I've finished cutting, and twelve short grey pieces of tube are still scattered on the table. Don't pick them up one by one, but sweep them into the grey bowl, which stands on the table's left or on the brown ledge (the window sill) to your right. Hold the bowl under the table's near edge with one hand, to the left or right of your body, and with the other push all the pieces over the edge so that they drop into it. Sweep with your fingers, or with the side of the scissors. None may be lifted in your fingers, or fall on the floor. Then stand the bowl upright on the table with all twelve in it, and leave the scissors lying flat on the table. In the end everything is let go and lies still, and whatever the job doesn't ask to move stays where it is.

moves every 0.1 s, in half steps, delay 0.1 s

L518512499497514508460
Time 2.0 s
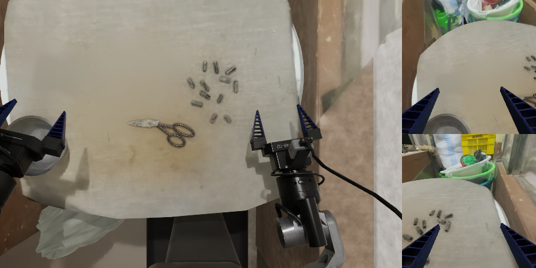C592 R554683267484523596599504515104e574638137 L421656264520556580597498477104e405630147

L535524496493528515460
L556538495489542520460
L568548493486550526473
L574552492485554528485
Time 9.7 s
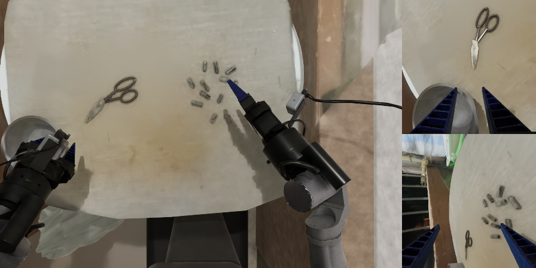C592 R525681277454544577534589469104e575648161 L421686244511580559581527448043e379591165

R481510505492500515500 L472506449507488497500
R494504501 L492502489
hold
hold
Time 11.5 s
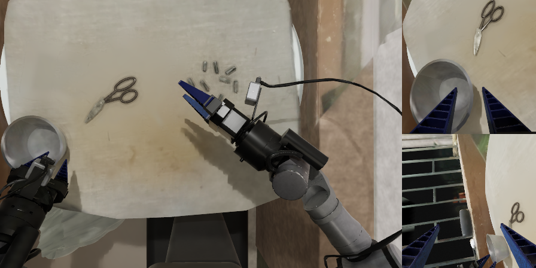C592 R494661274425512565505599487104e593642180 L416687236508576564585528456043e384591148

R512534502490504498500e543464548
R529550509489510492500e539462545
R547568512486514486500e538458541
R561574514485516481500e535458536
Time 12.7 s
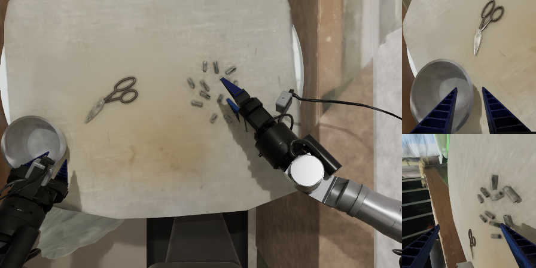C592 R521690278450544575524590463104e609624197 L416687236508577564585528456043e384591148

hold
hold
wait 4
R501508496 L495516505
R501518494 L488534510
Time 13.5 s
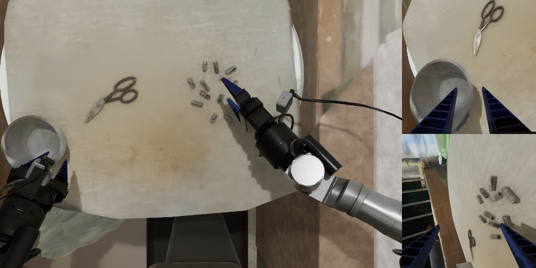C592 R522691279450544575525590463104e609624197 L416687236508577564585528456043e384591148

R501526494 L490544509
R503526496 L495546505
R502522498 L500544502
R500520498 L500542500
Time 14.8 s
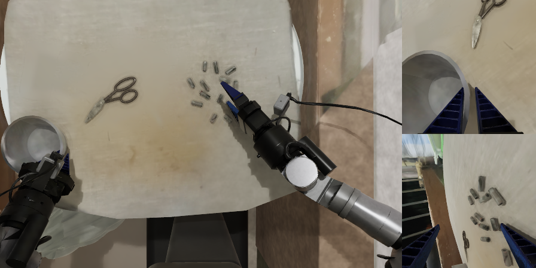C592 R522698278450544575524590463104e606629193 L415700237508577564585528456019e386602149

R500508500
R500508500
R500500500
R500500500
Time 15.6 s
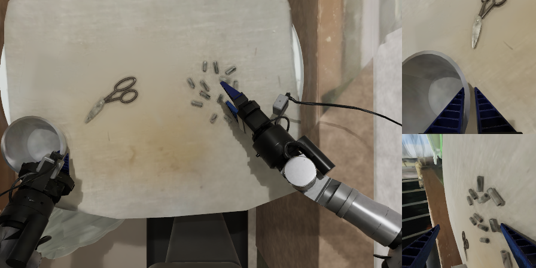C592 R522698278450544575524590463103e605630193 L415700237508577564585528456019e386602149

L500500500500500500481
L500500500500500500491
L500500498500500500491
L500500498500500500491
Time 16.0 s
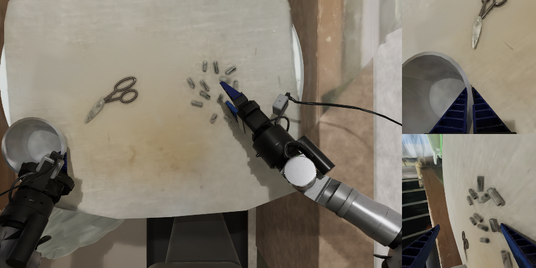C592 R522698278450544575524590463103e605630193 L415700237508576564585528456009e386601148

R480500487500496500500 L504478490498502500491
R458498473502492500500 L505454481
R438498459500490502500 L523462445500516500492
R432500457500492502500 L543482408500526500492
R430498456500494502500 L549498384498528500492
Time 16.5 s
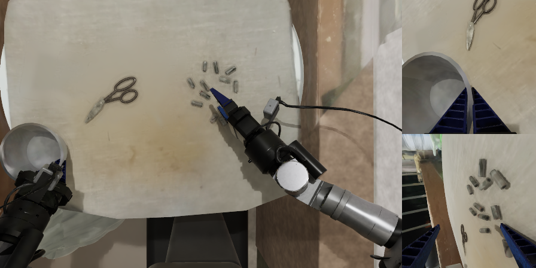C592 R514698273447544573526590465103e603632194 L418694229513576563581528449009e386593144

R430498454 L551500385498530498492
R431498452 L550502382498530500492
R431500452 L548502382498530502492
R433500453498496502500 L550502382498530500492
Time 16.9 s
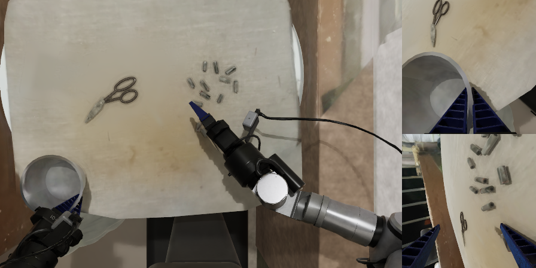C592 R501698264446543572527590466103e598636194 L430693206527576558567528432009e395584131

R435498453 L550504382498530500492
R437498451500494500500 L548504380498528500492
R435498449500492502500 L548504380498528500492
R437500449500490502500 L548504380498530502492
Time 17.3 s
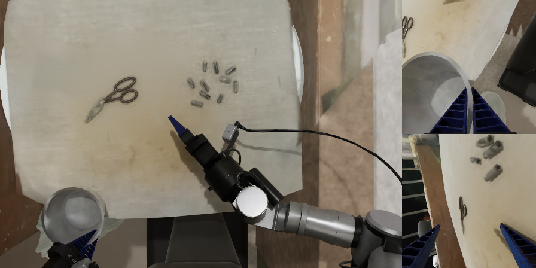C592 R488698255444544570528590467103e592640194 L441693183540576551550528418009e405578121

R440500448500488500500 L550504382498530502492
R442500446498486500500 L551502383498530500492
R442500446498484502500 L551502383498530500492e526484488
R442498448500480502500 L537534407498526500492e503522494
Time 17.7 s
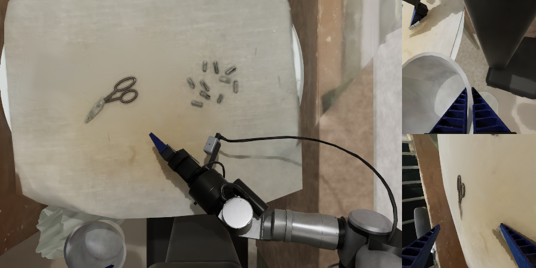C592 R477698244438544564531590469103e586643194 L451694159550577540530528409009e413575116

R444498444500478500500 L528566430498524500492
R448498445500478500500 L511590469500520500492
R448498443500476502500 L503600492500514500492
R454498446500476502500 L497604506502514500492
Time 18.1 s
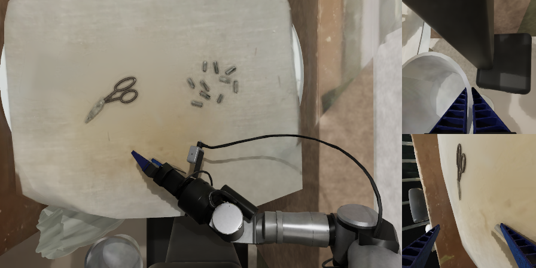C592 R466698233428544554535590474103e582644196 L456707147556577531515527405009e413586116

R458498449500478500500 L500604502500514500492
R462498449500478500500 L500596512500514500492
R462496449500478502500 L504588523500514500492
R466498450500478500500 L509552544500510500492
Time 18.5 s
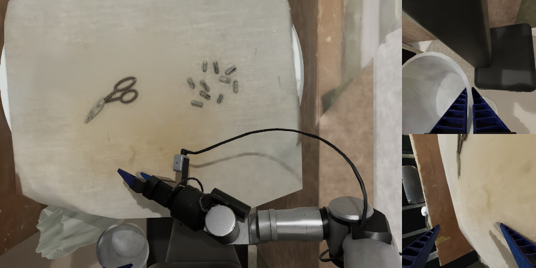C592 R458699223421544542539590479103e579644201 L456727149559577526506527404009e410605121

R468498448500476500500 L515520559
R470498449502476502500 L518500564502504500492
R470498449502476502500 L522496566502506500492
R472498449500474500500 L520496562502506498492e454516557
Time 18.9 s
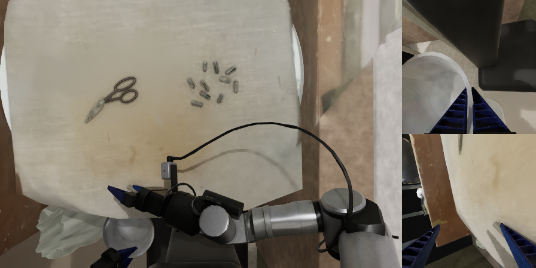C592 R452699213415544529542590486103e576643205 L458732160559577523503526404009e405612129

R475498451500474500500 L519496558502506498492
R486498471500484500500 L511498530
R494498489 L506498513
R496498499
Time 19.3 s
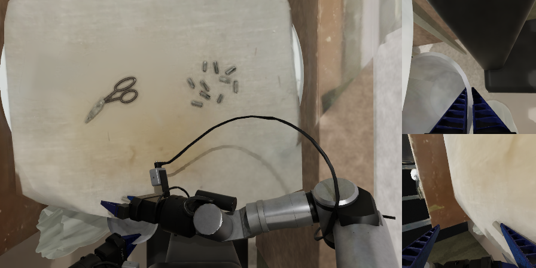C592 R449699205412544517543590492103e573641210 L461731169560577522501527404009e398615138

R496496497
R498498498
R498498498
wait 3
R491498478500488500500
R483498457500478500500
R480500446502470500500
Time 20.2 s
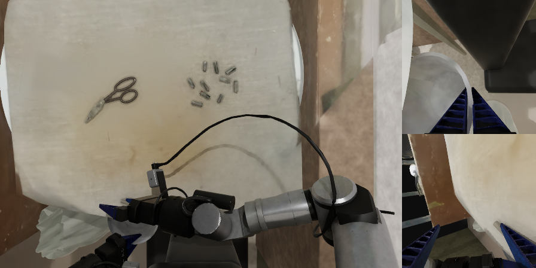C592 R447698202411544511543590494103e571641212 L461731169560577522500527404009e398615138

R483504445502468500500
R486504449502470500500
R488502451500472498500
R494502473500484498500
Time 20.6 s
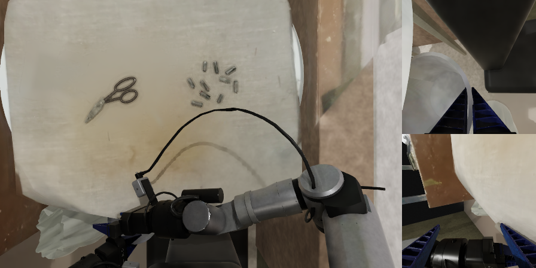C592 R444698190410543492543590504103e565638218 L461731169560577522500527404009e398615138

R499502496e498498502
R504504503
R501502504
hold
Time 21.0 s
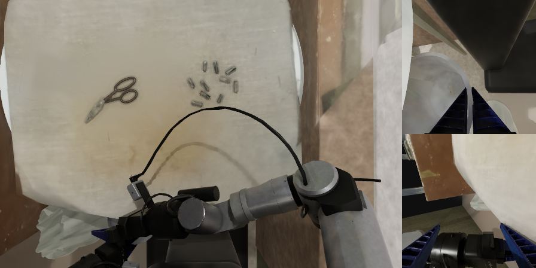C592 R443698188411544488543590506103e563637220 L461731169560577522500527404009e398615138

hold
hold
hold
R508478515500502500500
R516456529500504500500
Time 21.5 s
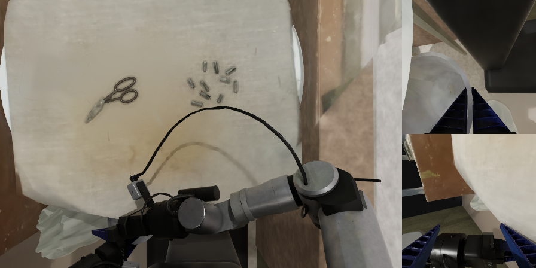C592 R443698189411544488544590506103e564636221 L461731169560577522500527404009e398615138

R539464569502510500500
R561484601502516500500
R575500626500522500500
R575496626500522502500
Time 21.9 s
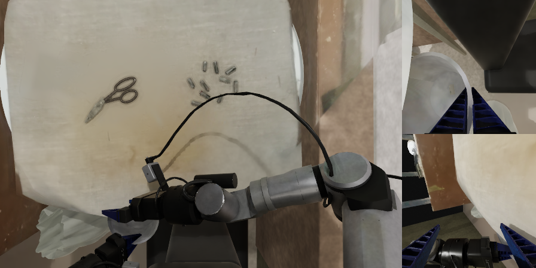C592 R453693205410544496544590502103e574630224 L461731169560577522500527404009e398615138

R580498631500522500500
R582500633500522500500
R582500631500522500500
R584502629500522500500
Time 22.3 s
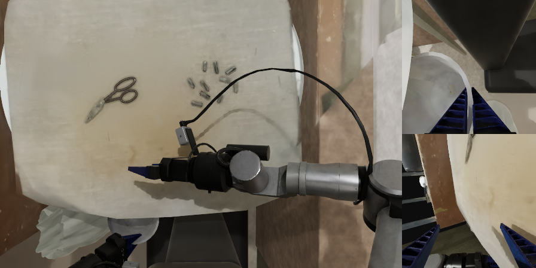C592 R469692231411544510543590495103e589626221 L461731169560577522500527404009e398615138

R586500630500522500500
R588500630500522500500
R588500630500522500500
R590502630500522498500
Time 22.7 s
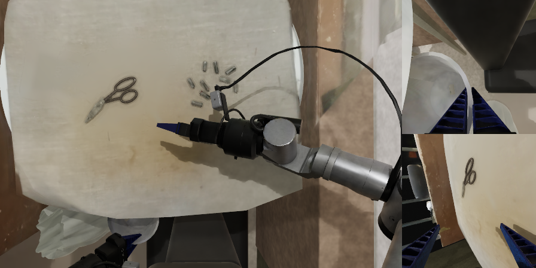C592 R486692257413543523542590489103e596623218 L461731169560577522500527404009e398615138

R593502627500522498500
R595500627502522500500
R597498629502522500500e489506506
R595500627500522500500
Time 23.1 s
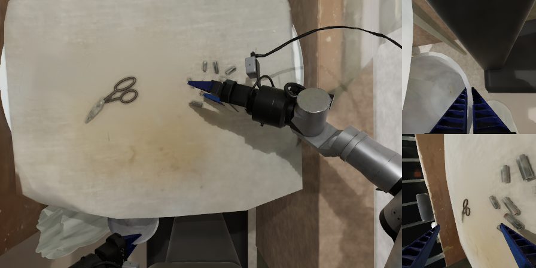C592 R505692282417544536540590483103e597621218 L461731169560577522500527404009e398615138

R587502615500522500500
R580504606500520498500
R551516571502512498500
R531528544
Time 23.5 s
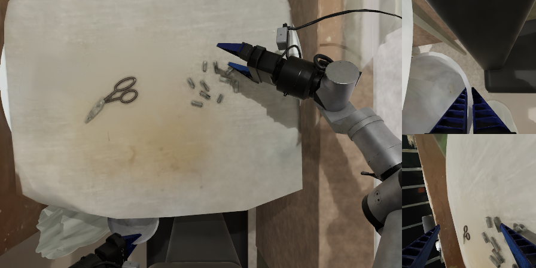C592 R522694303423544546538590478103e591623222 L461731169560577522500527404009e398615138

R499528494500498500500
R483514467500494500500
R463506439500504502500
R456504432500516500500
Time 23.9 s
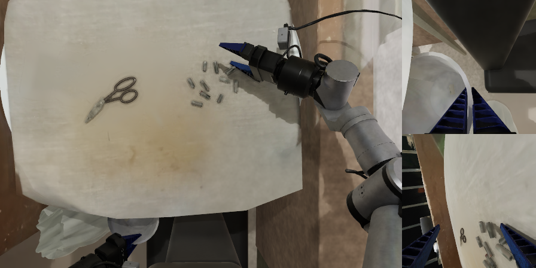C592 R522698302423544547538590478103e587626222 L461731169560577522500527404009e398615138

R442498420498522502500
R436496421497522504500e534528427
R437496427499518504500e512534437
R438496435499516504500
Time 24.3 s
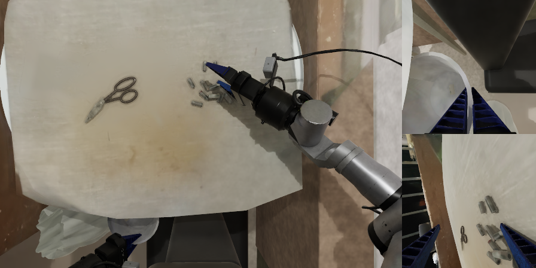C592 R513699289432544559535590472103e598629208 L461731169560577522500527404009e398615138

R433498436499512504500
R433498438500508502500
R433500438
R433498440
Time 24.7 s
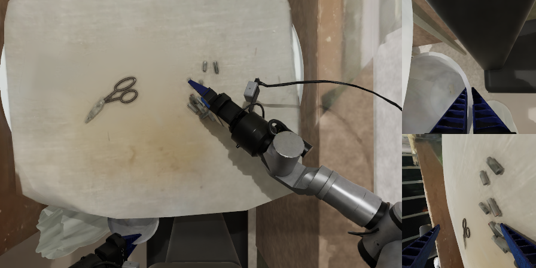C592 R501698278437544564531590469103e596635200 L461731169560577522500527404009e398615138

R433498440
R433498440500496502500
R433500440500492502500
R437500441498490500500
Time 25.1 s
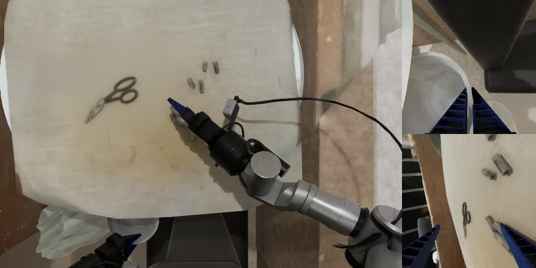C592 R488698266436543563531590470103e591640197 L461731169560577522500527404009e398615138

R437500439498488500500
R435498439500484500500
R437498437500482500500
R441498438500482500500
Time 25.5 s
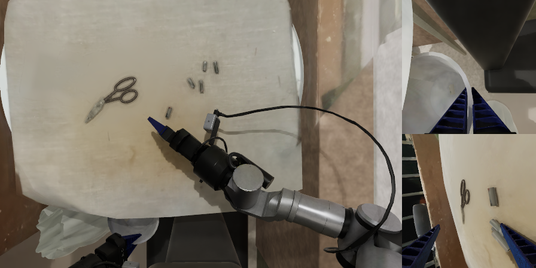C592 R476699254431544557534590472103e587642197 L461731169560577522500527404009e398615138

R442496436500482502500
R444496434500480502500
R446498432500480500500
R448500431500478500500
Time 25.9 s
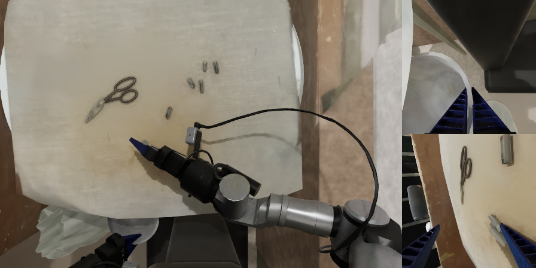C592 R465698242424544548537590477103e583643199 L461731169560577522500527404009e398615138

R451498429500478500500
R455498430502478500500
R457498426502478500500
R459500427500478500500
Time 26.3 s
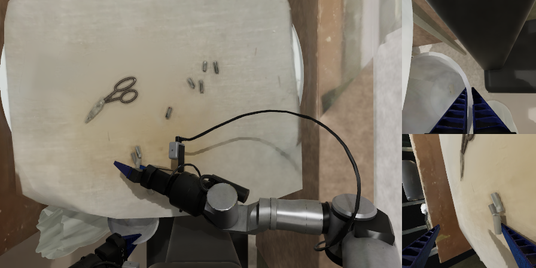C592 R456698227418544536540590483103e579644202 L461731169560577522500527404009e398615138

R463498429500478500500
R467498430500478500500
R472500433500476500500
R474498435502476500500
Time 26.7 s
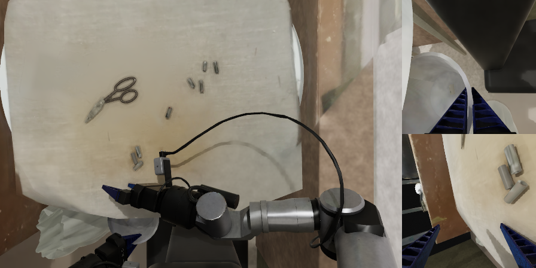C592 R449698213413544523542590489103e574644205 L461731169560577522500527404009e398615138

R478498438502472500500
R480498436500470500500
R485500441502468500500
R486500437502468500500
